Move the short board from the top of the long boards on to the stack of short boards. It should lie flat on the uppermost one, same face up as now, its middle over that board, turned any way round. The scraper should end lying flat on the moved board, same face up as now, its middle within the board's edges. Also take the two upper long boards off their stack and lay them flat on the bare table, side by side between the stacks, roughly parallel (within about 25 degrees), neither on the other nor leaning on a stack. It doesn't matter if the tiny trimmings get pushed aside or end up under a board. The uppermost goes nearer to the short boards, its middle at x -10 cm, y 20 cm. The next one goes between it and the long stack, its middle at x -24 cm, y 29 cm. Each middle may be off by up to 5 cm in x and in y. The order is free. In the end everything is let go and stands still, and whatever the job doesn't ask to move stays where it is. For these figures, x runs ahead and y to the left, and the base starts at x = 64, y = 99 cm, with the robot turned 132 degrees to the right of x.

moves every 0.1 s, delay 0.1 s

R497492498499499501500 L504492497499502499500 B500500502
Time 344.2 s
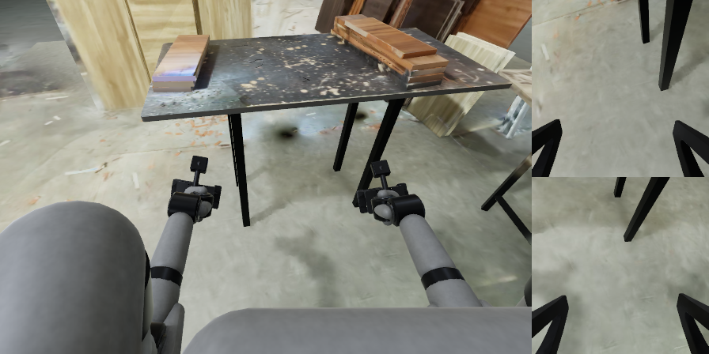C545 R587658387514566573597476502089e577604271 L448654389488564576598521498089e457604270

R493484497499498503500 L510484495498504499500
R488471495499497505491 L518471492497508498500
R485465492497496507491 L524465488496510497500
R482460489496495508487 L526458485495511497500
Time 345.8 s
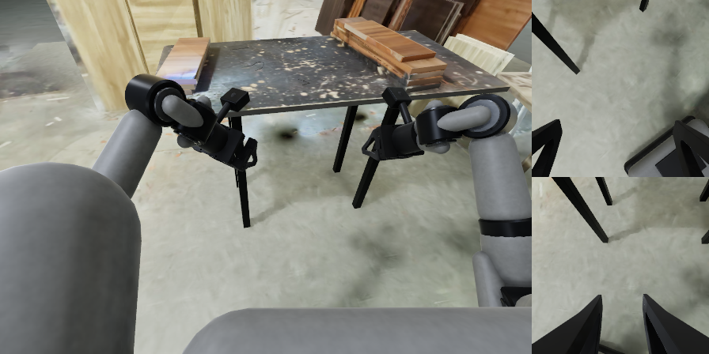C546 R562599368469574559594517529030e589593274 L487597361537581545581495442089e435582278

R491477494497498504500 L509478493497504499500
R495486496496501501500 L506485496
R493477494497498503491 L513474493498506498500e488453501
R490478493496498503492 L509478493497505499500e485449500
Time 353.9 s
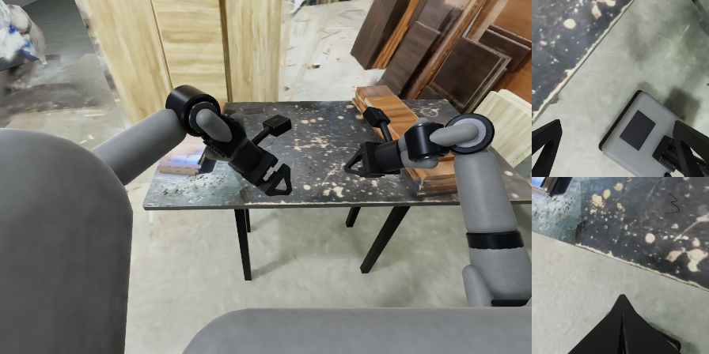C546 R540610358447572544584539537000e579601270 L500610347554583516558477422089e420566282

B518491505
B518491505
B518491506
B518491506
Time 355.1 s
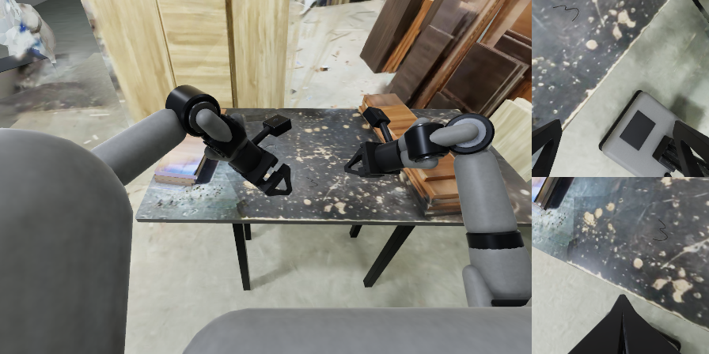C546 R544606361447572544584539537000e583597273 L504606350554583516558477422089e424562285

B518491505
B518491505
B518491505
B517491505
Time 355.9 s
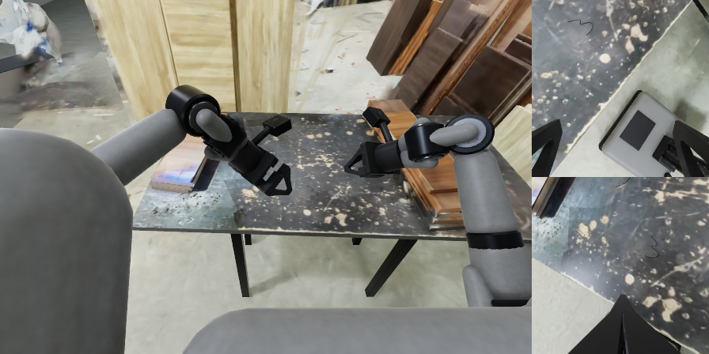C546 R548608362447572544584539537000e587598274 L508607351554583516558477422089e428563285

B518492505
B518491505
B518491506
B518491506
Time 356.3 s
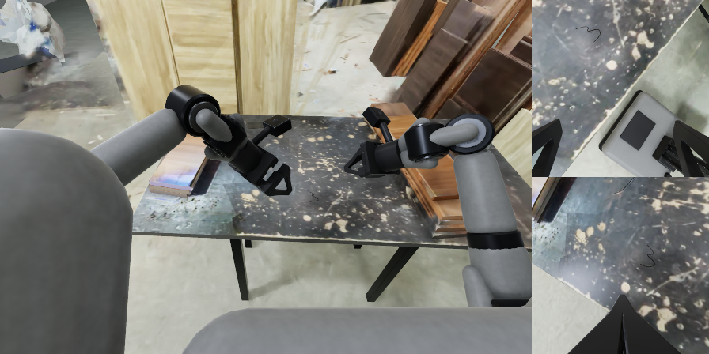C546 R546607361447572544584539537000e585597273 L506606350554583516558477422089e426562285

B518491505
B518491505
B518491505
B518491505
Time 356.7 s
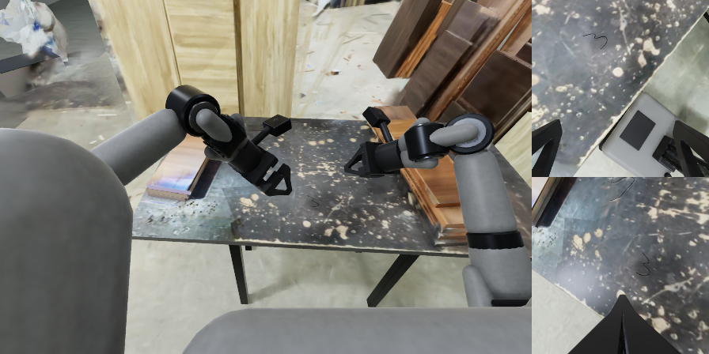C545 R547606363446572544584539538000e587597275 L507606352554583516559477422089e427562286

B518491506
B518491506
B517491505
B517492505
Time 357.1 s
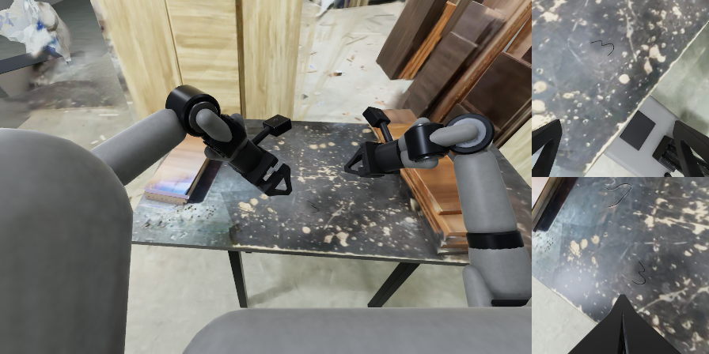C546 R548610364447572544584539538000e588600276 L509610353554583516558477422089e429566287

B517492505
B518492506
B518491506
B518491505
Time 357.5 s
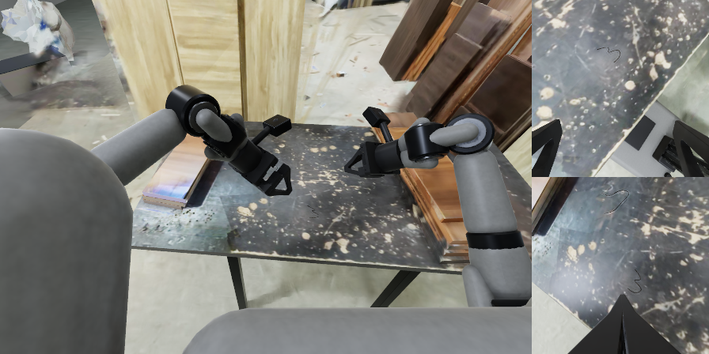C546 R546610360446572544584539538000e586600272 L507609348554583516559477422089e427565282

B518491505
B518491505
B518491505
B518491505
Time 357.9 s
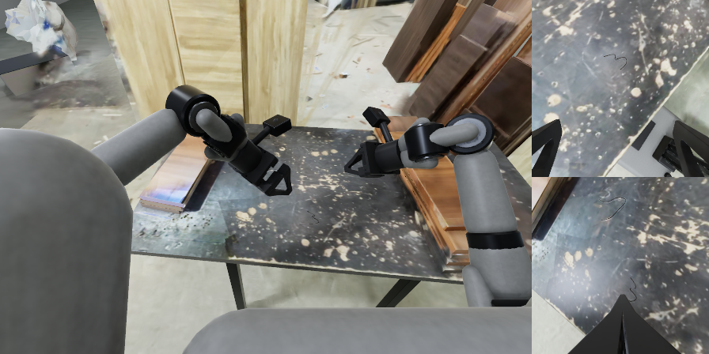C545 R546606362447572544584539537000e585597273 L506606350554583516558477422089e426562285

B518491506
B518491506
B518491505
B517491505
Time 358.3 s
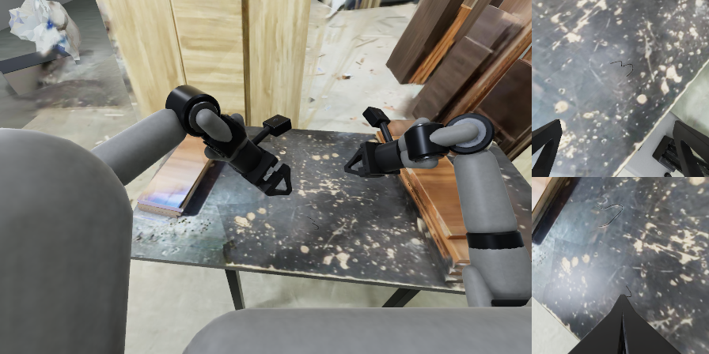C546 R543606361447572544584539537000e582597272 L503606350554583516557477421089e423562285

B517491505
B517491506
B518491506
B518491505
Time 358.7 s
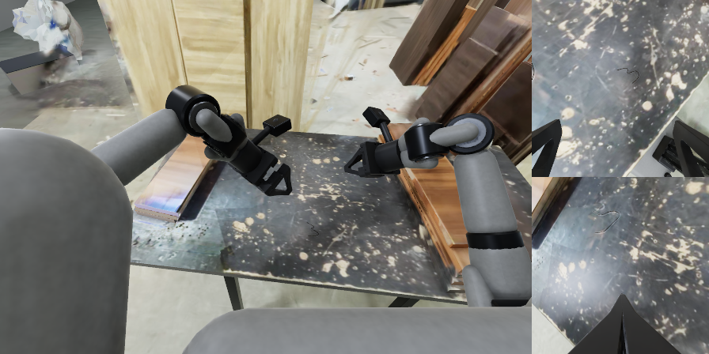C546 R541606357446572543584539538000e581596269 L501605345554583516559477422089e422562279

B518491505
B518492505
B518492505
B518492506
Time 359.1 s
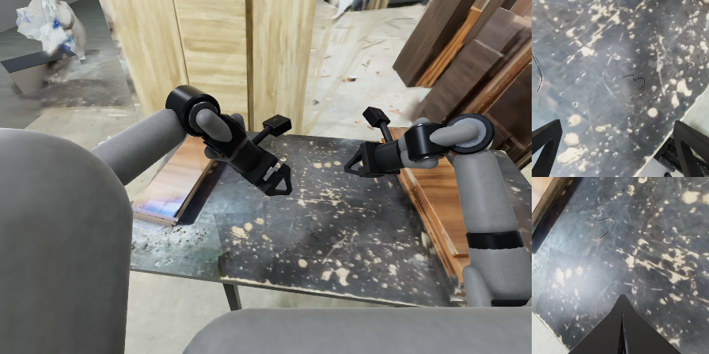C546 R546607362447572544584539537000e585597274 L506606351554583516558477422089e426563286

B518491506
B517491505
B517491505
B517491505
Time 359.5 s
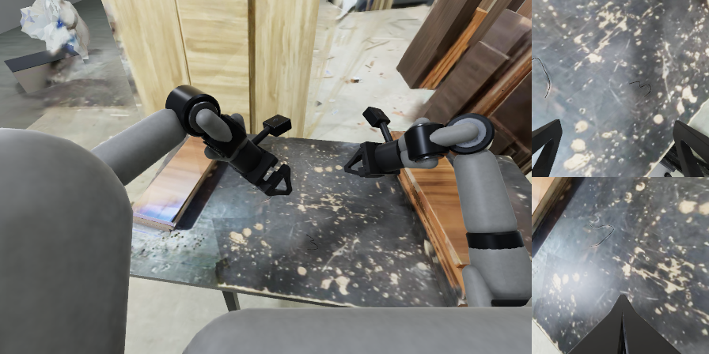C546 R546605362447572544584539537000e585596273 L506605350554583516557477421089e426561286

B518491505
B518491506
B518491506
B518491505
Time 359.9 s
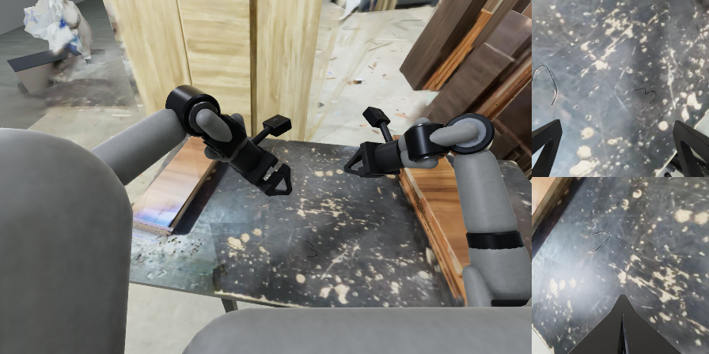C545 R545606363446572544584539538000e585596275 L505605351554583516559477422089e426562285

B518491505
B518491505
B518491505
B517491505
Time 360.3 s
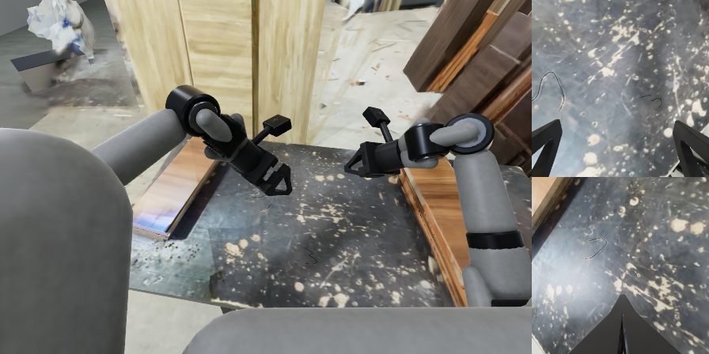C545 R548608360446572543583539539000e589598272 L508608348554583517559477423089e430564281

B517491505
B517491506
B518491506
B518491505
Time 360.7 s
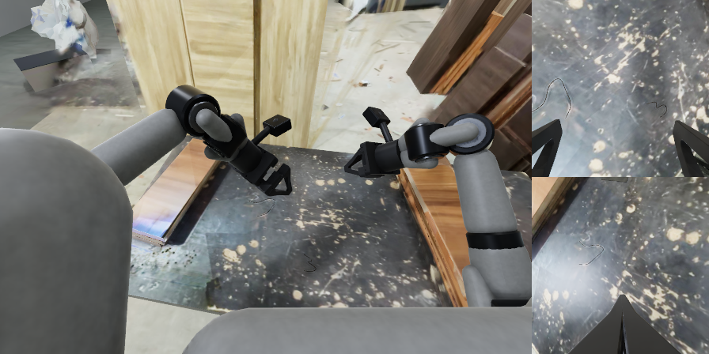C546 R543607362446572544584539538000e583597274 L504607350554583516558477422089e424563284

B518491505
B518491505
B517491505
B517491506
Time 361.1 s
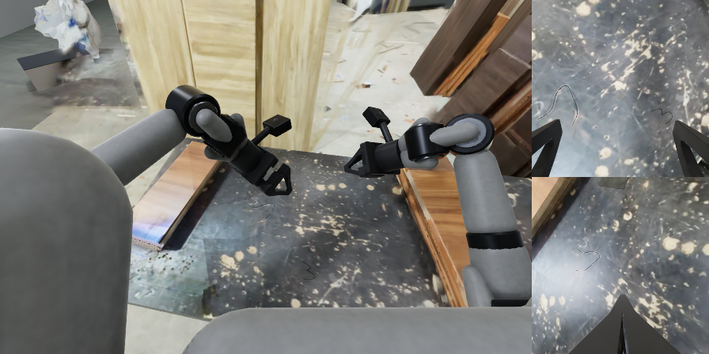C546 R542608362447572544584539538000e582598274 L503607350554583516558477422089e423564285

B517491506
B518491505
B518491505
B518491505
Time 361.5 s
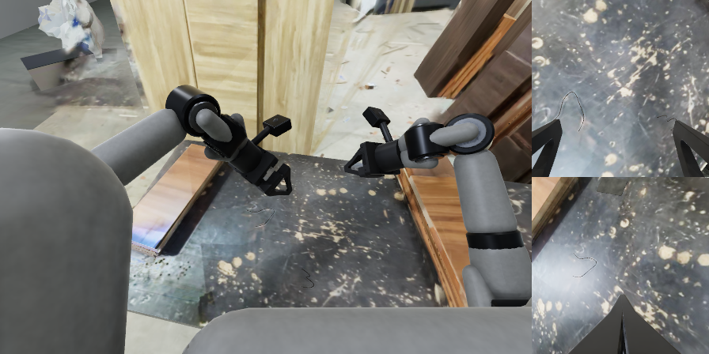C546 R546607360446572544584539538000e585598272 L506607349554583516558477422089e426563283

B518491505
B518491506
B517491506
B517491505
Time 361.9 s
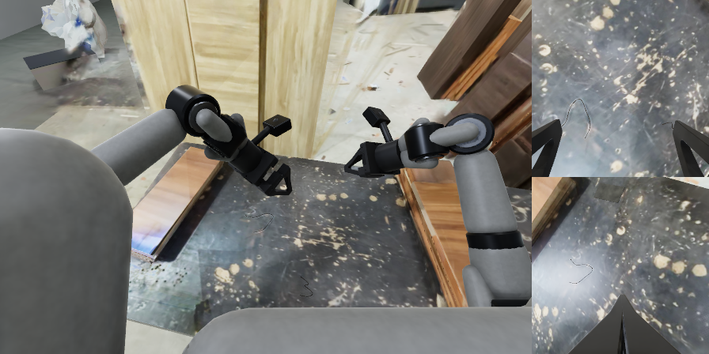C546 R546610358447572544584539537000e585600269 L506609347554583516557477421089e426566282

B517491505
B513494504
B509496502
B505497501
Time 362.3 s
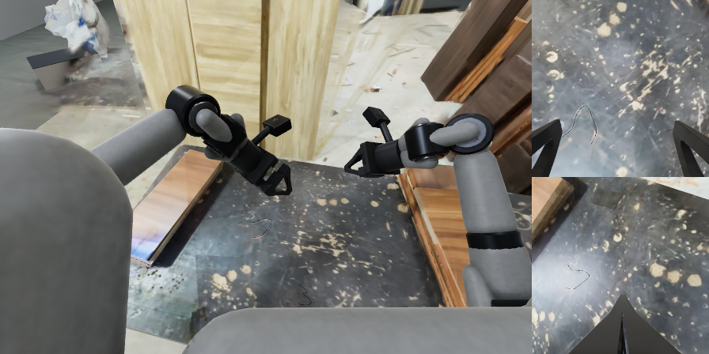C545 R545608362447572544584539538000e584598274 L505607350554583516558477422089e425564285

hold
hold
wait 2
R508501497500498500500 L507501497500503500500
R516502495501496499500 L514502493500506500500
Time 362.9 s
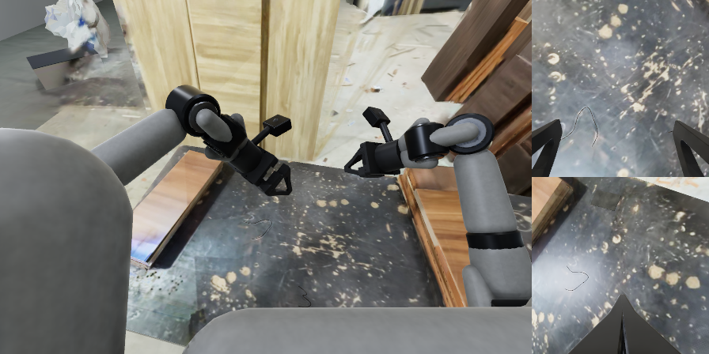C546 R544608360446572543583540538000e586597272 L505607349554583516558477422089e425563284

R530504492502495497500 L524502488500511499500
R536504490503494497500 L529500488501513498500
R532506491502495496500e548462479 L524500491501510499500
R530507490502495496500e541461479 L523501492501510499500
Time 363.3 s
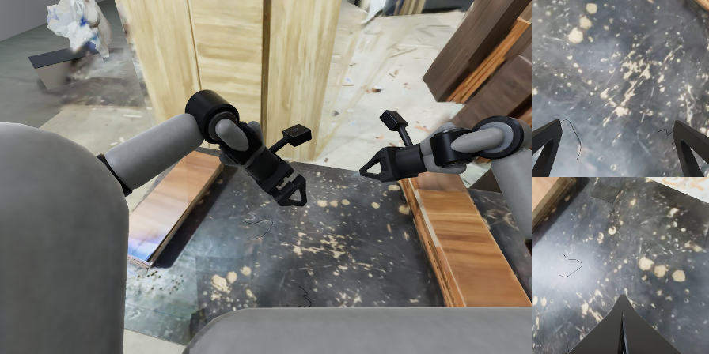C546 R555608358443571542581537546000e602587265 L514609343557582507545476414089e428563287

R532506487502493497500 L527502490501513499500
R534508487501493496500 L529502488501513499500
R533509486501493497500 L530500489501512499500
R534508486501493498500 L530501488501512499500
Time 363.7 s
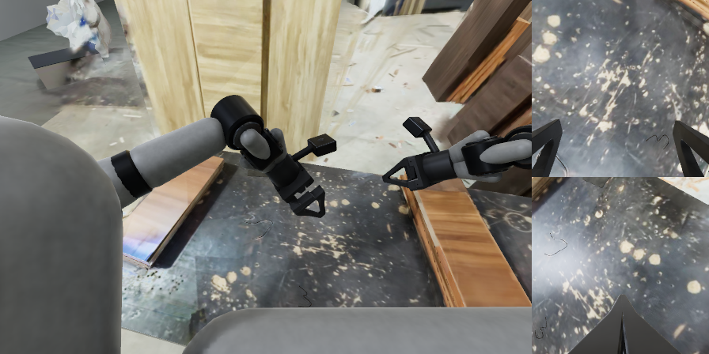C546 R567610354442571539577533554000e615574257 L525611338558581497529475408089e432562291

R536510485501494497500 L531502487501513498500
R521509489500497498500 L519500493501508499500
R519510488499498499500 L519500494501505499500
R525507485 L526503489501506499500
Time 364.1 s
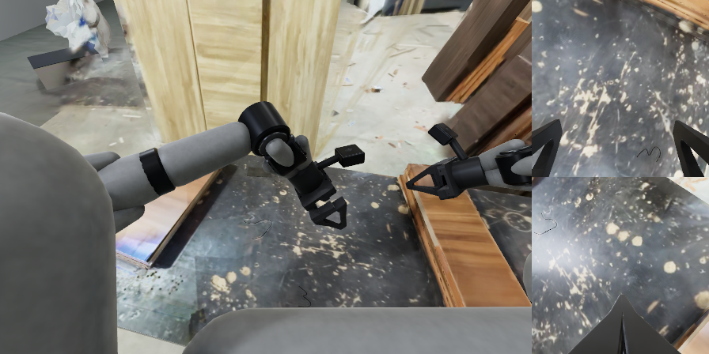C546 R579612350441571537574530560000e619569249 L535612333559580488515475404089e438561295

R535508484499498498500 L532504484500509499500
R522510487 L523501489500507499500
R520510485498501501500 L523500493502503499500
R525505483499502501500 L527503489501503499500
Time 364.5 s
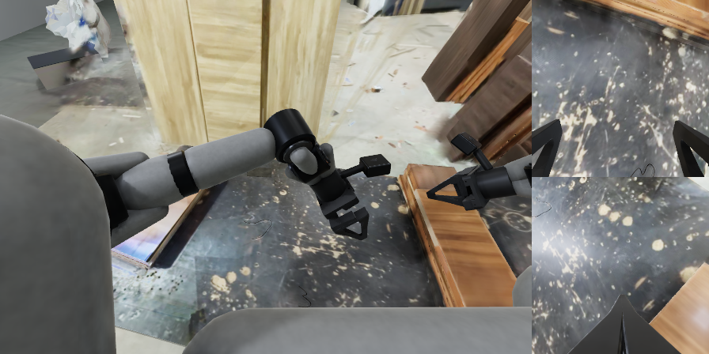C546 R590613345441572536574530561000e619569243 L546614328559579483506475403089e445563298

R532508481498504501500 L533504485501503499500
R520509485497503502500 L522505489
R520508484497505502500 L522505490
R524505481497507502500 L525506489
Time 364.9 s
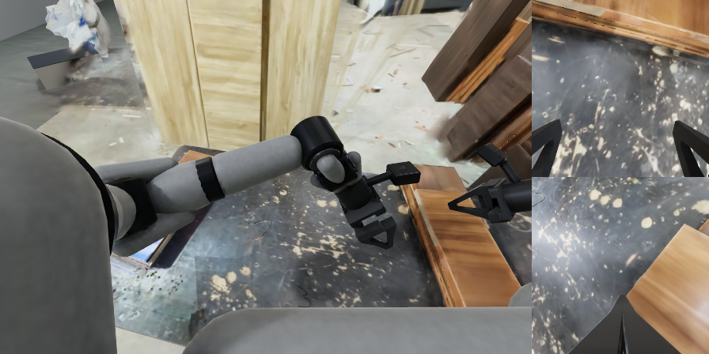C546 R600615339441572537576533556000e618572236 L557614323560578482502476403089e453567300

R531507478496509503500 L532506483500499499500
R520509482496506503500 L523503488
R519507482495508503500 L521505489499497500500
R523505479495510503500e490513488 L526507489500495501500
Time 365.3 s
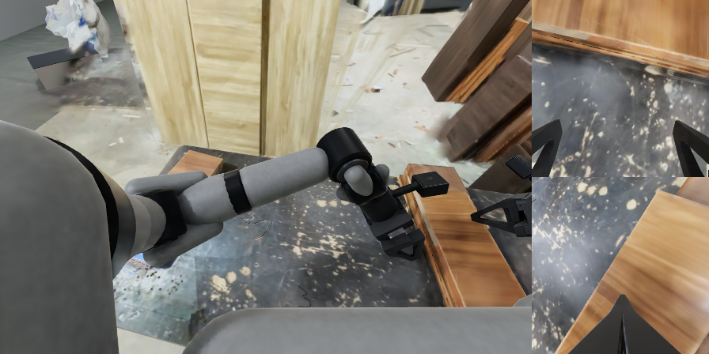C546 R609617332443572540580537547000e615575231 L567616318561578483503477403089e461574299

R529505477495512504500e488514488 L533505483499496499500
R528507476494513505500 L533504481499496498500
R528505477495512504500 L532506483500495499500
R526507477495511504500 L531508482500496500500
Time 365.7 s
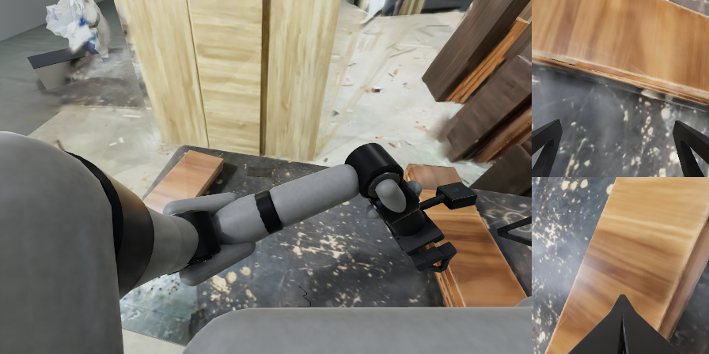C546 R620619324446572544584544531000e612579226 L579618313563577488509477403089e472581296

R519516481495509503500 L523512487500497500500
R513519487497506502500e492511498 L514516493
R508518491498504501500e492512500 L509518497500498500500
R507512495499503502500 L508515498
